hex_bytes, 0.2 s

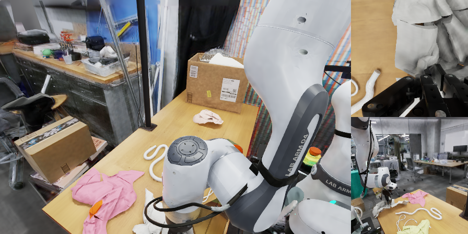R 25 552 213, 0 100 -2, -52 -2 -86, 14. Camera 609, 2 55 84, 100 -3 0

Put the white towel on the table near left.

8027FE7F7800800800FF0
